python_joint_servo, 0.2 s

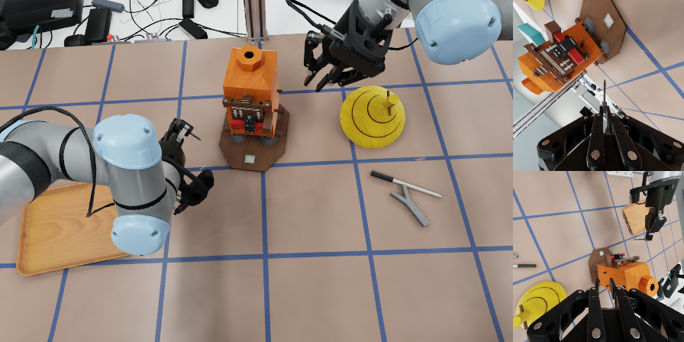R joints 90 -76 89 -106 -64 -162, 598 -118 276, 1 44 -90, 31 85 42, 25. L joints -102 -99 -112 -176 -102 -50, 561 177 202, 89 3 -45, -33 71 -62, 9. Camera 166 -19 798, 42 4 -91, -3 -100 -5
right.servo_j([1.577, -1.331, 1.552, -1.845, -1.121, -2.822])
right.gripper.move(0.025)
left.servo_j([-1.780, -1.728, -1.961, -3.067, -1.787, -0.877])
left.gripper.move(0.009)

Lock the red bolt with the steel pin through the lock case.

right.gripper.move(0.024)
left.servo_j([-1.823, -1.723, -1.979, -2.983, -1.804, -0.749])
left.gripper.move(0.000)
